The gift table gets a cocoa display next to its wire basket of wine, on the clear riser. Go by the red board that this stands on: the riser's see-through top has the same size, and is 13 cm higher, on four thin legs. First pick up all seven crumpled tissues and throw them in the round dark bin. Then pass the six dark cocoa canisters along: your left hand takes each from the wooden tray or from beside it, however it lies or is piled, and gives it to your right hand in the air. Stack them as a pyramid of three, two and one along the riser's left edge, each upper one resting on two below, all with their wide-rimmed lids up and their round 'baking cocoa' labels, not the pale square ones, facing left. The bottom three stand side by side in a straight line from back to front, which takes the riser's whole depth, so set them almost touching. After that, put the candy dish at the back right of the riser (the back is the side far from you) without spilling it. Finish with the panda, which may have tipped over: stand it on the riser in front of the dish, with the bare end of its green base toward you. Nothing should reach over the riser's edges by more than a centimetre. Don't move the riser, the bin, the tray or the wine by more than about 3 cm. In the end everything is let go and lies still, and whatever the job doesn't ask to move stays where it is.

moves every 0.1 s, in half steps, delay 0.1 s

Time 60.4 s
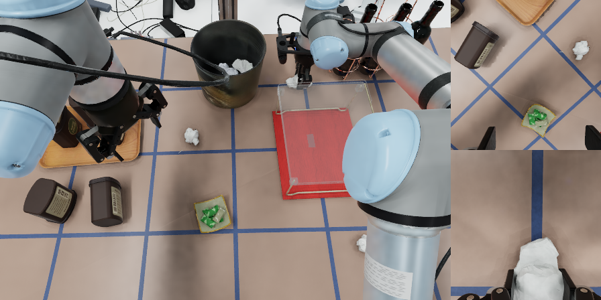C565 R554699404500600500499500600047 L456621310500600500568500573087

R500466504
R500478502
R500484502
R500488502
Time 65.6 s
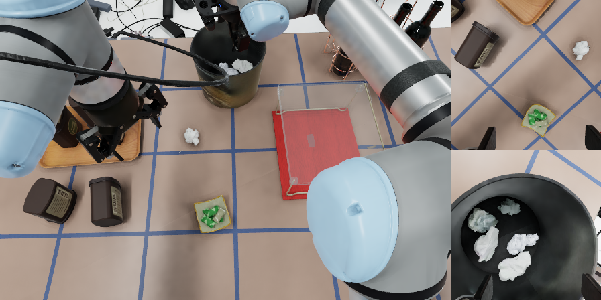C565 R496650406487596527458470586087 L456621310500600500568500573087

hold
hold
hold
hold
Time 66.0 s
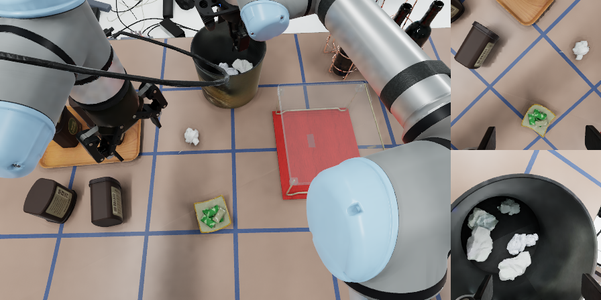C565 R496650406487596526458470586087 L456621310500600500568500573087

hold
R488496488498492496500
R460484456494472490500
R426468412490448482500
R400454372486426476500
R392444352484416474500
R408450366486424478500
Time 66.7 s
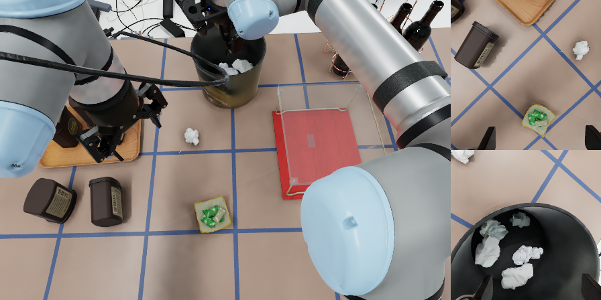C565 R487646395489597519438478575087 L456621310500600500568500573087

R436462402490446484500
R462476438494466490500
R480486466496482496500
R492494484498492498500
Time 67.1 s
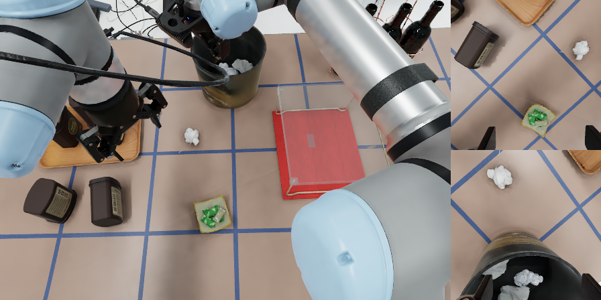C565 R479642383492599513422485560087 L456621310500600500568500573087

R496496492
R498498496
hold
hold
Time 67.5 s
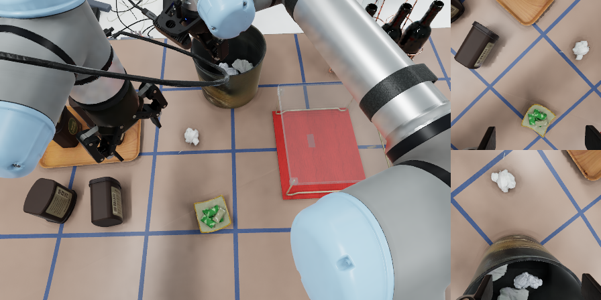C565 R479642382492599513421486559087 L456621310500600500568500573087

R490528488498492498500
R466604458494472492500
R440700410488446486500
R446690416488450488500
R438748374484434484500
R456690398488450488500
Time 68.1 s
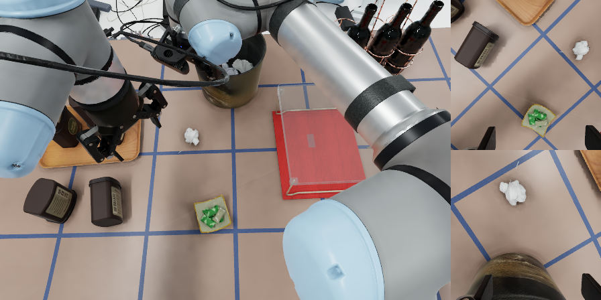C565 R473658375494599508412491546087 L456621310500600500568500573087

R460710374486442486500
R470684382488448488500
R480640408492462490500
R490594438494474494500
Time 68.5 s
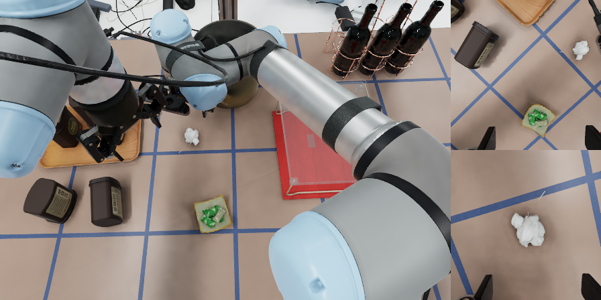C565 R467684360499600501402498522087 L456621310500600500568500573087

R496556464496486496500
R500530482498494498500
R500518490
R502512496
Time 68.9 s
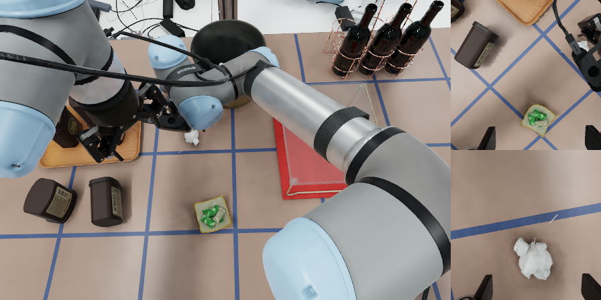C565 R467690355500600500401500517087 L456621310500600500568500573087

R502510498
R502508498
R502508498
R502508498
R502508498
R502506498
R502506500
R500504500
hold
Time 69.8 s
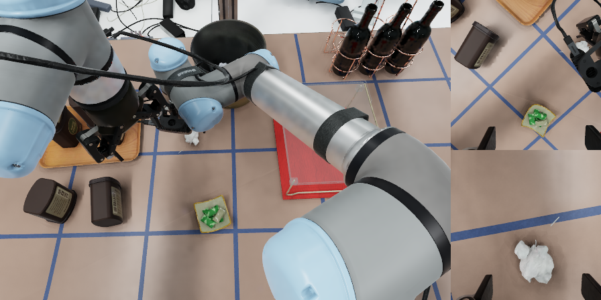C565 R467690355500600500401500516087 L456621310500600500568500573087

hold
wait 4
R500512500500494500500
R498524498500488500500
R498534498500482500500
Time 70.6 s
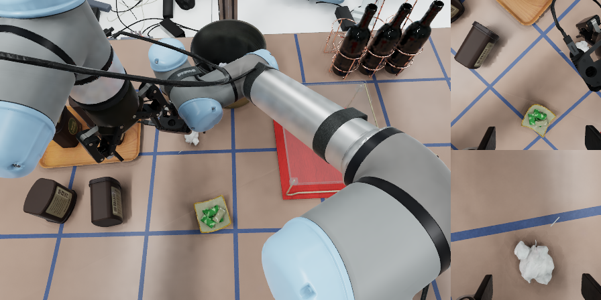C565 R467691355500600500401500515087 L456621310500600500568500573087

R498542496500484500500
R498544496500486500500
R500544496500490500500
R500538498
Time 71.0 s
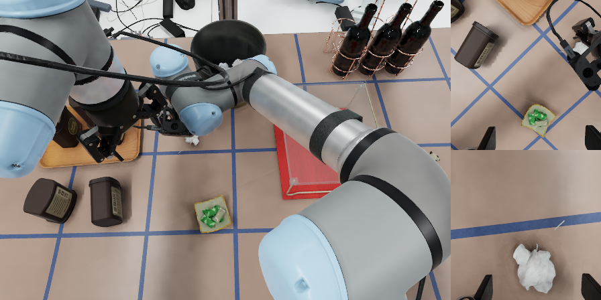C565 R467695355500600500400500510087 L456621310500600500568500573087

R500534498
R500532498
R500528498
R500522498500500500460
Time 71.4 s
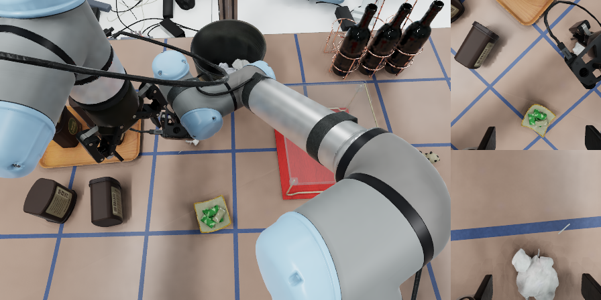C565 R466700355500600500400500508087 L456621310500600500568500573087

R500514498500500500460
R502508498500500500460
R502506498
R502504500500500500460
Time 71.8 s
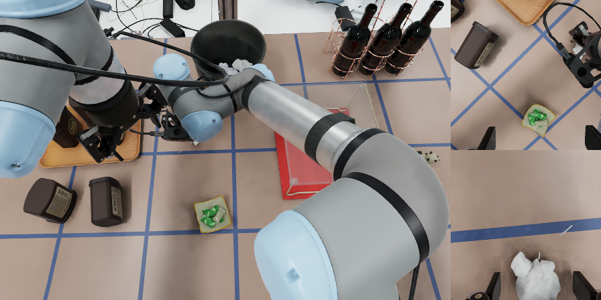C565 R466701355500600500400500507058 L456621310500600500568500573087

R502502500500500500460
R500502500500500500460
R502502500500500500460
R502502500500500500464
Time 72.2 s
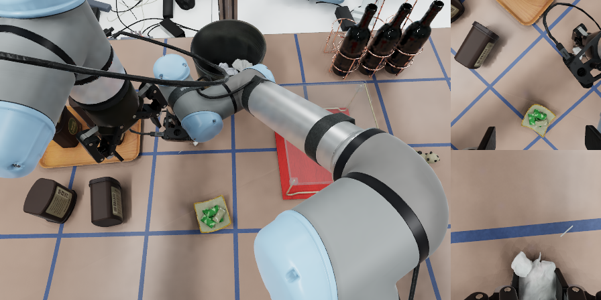C565 R466701355500600500400500507036 L456621310500600500568500573087

R502502500500500500465
R500502500500500500465
R500502500500500500466
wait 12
R502488500
R502476500
R502464500
R500454500
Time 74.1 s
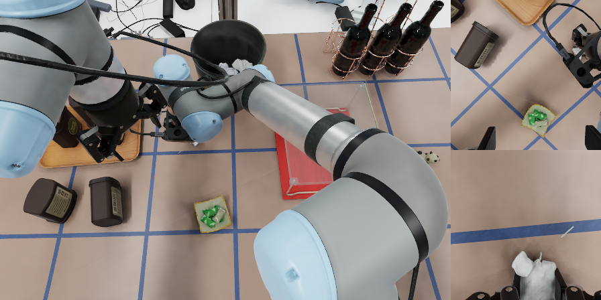C565 R467701354500600500400500507034 L456621310500600500568500573087

R500448502
R498456502
R498468502
R498478502
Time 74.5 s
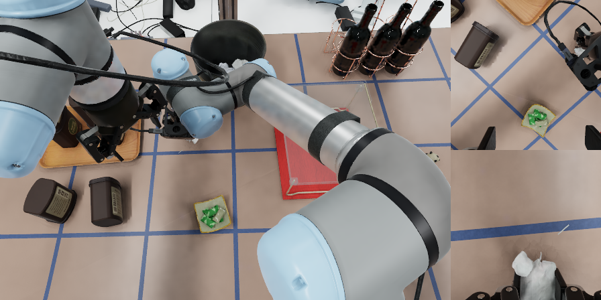C565 R467696354500600500400500507034 L456621310500600500568500573087

R498486502
R498490502
R498492502
R500494502
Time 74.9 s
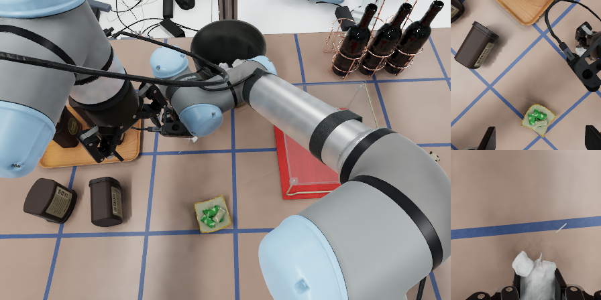C565 R467695355500600500400500507033 L456621310500600500568500573087

hold
hold
hold
hold
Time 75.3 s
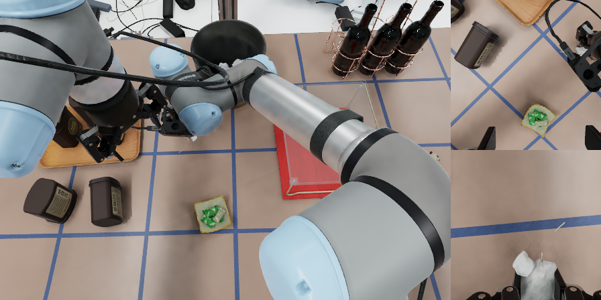C565 R467694355500600500400500507033 L456621310500600500568500573087

R504452526502502502490
R518338578508510506490
R538224620512516510490
R536246606512514510490
R532304578510510508490
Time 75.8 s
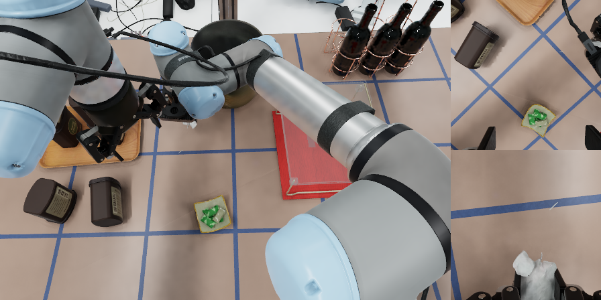C565 R469674365498600503401497511033 L456621310500600500568500573087

R534330556508508508490
R524388534506506504490
R516422522504504504490
R510454514
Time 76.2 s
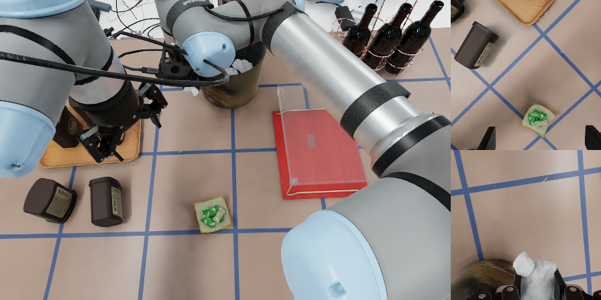C565 R472655371495600507401494514033 L456621310500600500568500573087

R504478506
R502490504
R502496502
hold
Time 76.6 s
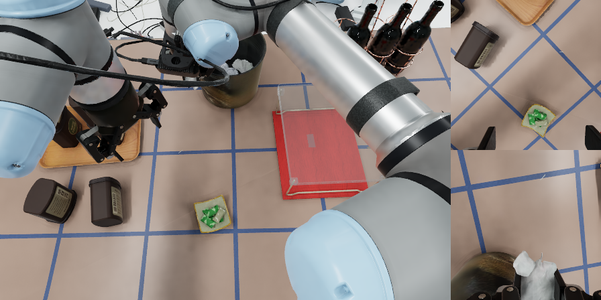C565 R473652372495600507401494515033 L456621310500600500568500573087

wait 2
R524500544506506504490
R582498640520520512490
R648492730534534520490
R638496710530532518490
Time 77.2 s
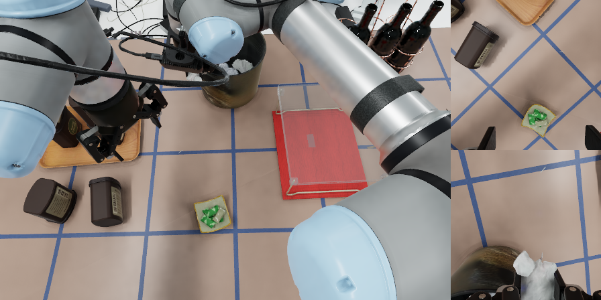C565 R478651381492599512402490519032 L456621310500600500568500573087

R644494700530530518490
R602496634520520512490
R566500586512512508490
R536502546506508504490
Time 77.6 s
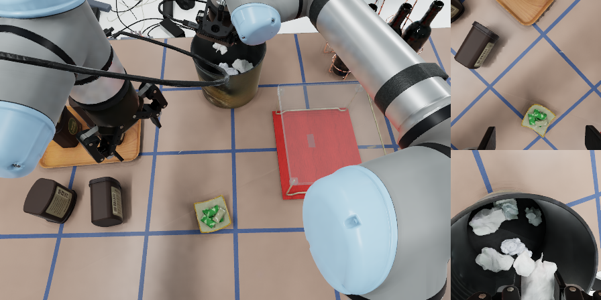C565 R494650403488596525406480528032 L456621310500600500568500573087

R518504524
R508506512
R504506506
R500506504
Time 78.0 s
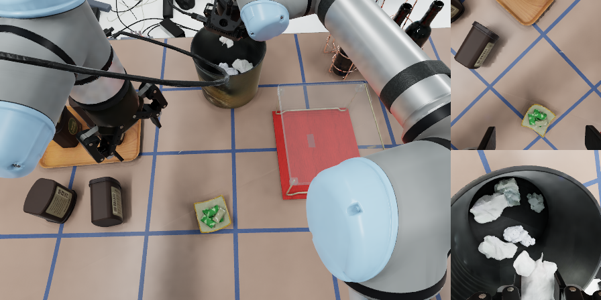C565 R496650406487596526407479530032 L456621310500600500568500573087

R500506502
R500506502
R500506500
R500506500
R500506500
R500506500
R500506500
R500506500
R500506500
R500502500500500500540
R500498500500500500540
R500496500500500500540
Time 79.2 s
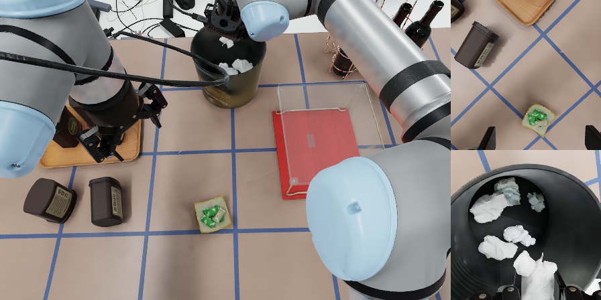C565 R496651406487596526407479530032 L456621310500600500568500573087

R500494500500500500540
R500494500500500500540
R500496500500500500533
R500496500500500500517
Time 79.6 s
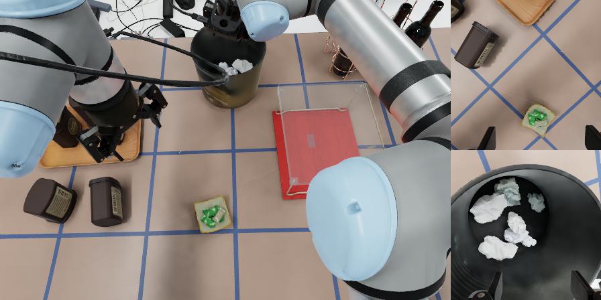C565 R496651406487596526407479530071 L456621310500600500568500573087

R500496500500498500516
R500496500500498500510
R500496500
R500496500
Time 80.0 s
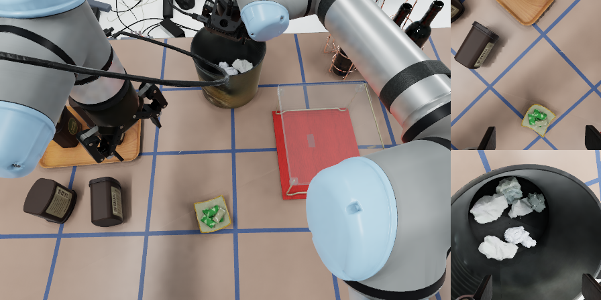C565 R496651406487596526407479530088 L456621310500600500568500573087

R498496502
R500496502
R500496502
hold
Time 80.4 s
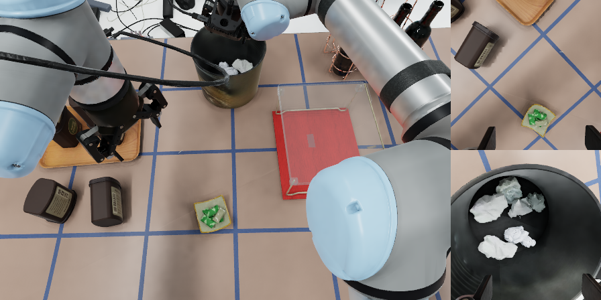C565 R496650406487596526407479529088 L456621310500600500568500573087

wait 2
R506498498500504500500
R524492492500508500500
R554482482498516502500
R590468468496526502500
R628454450492538504500
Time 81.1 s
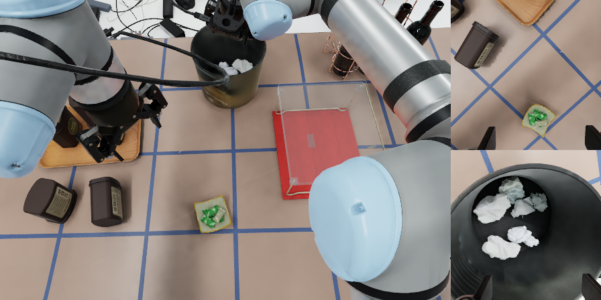C565 R500649405488596526408479533088 L456621310500600500568500573087

R662448428490548504500
R692444404488558506500
R714444374486568506500
R668458394488554504500
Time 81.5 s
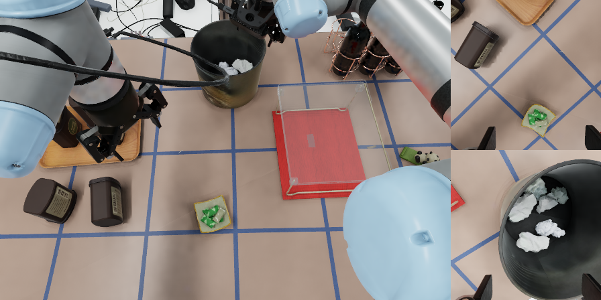C565 R520643396491597523417480553088 L456621310500600500568500573087

R678462370488560504500
R684470344486566506500
R702480304484576506500
R660486336488562504500
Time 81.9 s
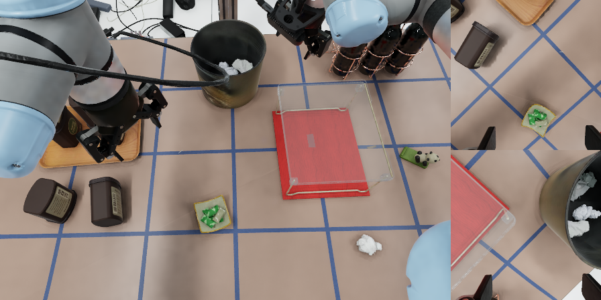C565 R540639382494598520432481571088 L456621310500600500568500573087

R662498310488568504500
R656514284486574506500
R622514324490560504500
R622528296488568504500
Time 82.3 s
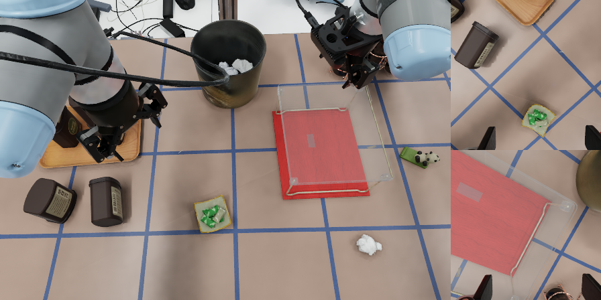C565 R560638360497599516456485588088 L456621310500600500568500573087

R616546274488572504500
R588540316490558504500
R584558292490564504500
R574574278488568504500
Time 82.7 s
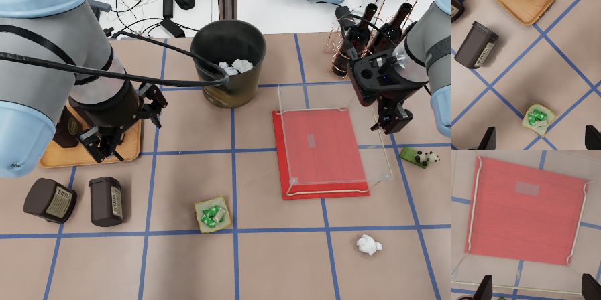C565 R574642335499599511482489598088 L456621310500600500568500573087

R568592258488576504500
R550578306490560502500
R538588306490560502500
R526596314490560502500
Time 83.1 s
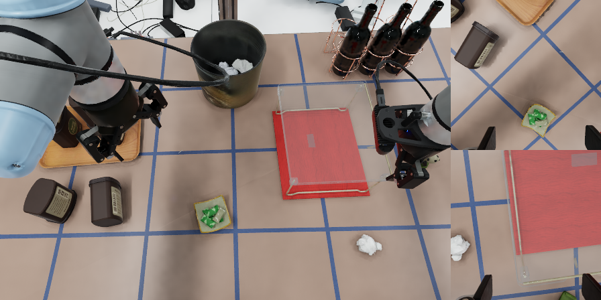C565 R583653307500600506513494599088 L456621310500600500568500573087

R518606314490560502500
R512608322492558502500
R506602344492552502500
R500588374494542502500
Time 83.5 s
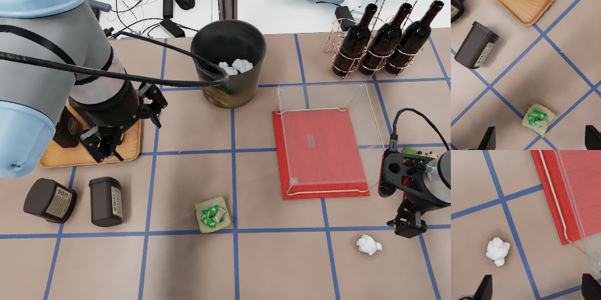C565 R585663287500600502534498594088 L456621310500600500568500573087

R498566410496532500500
R498544442498520500500
R498526466498512500500
R500514482500506500500
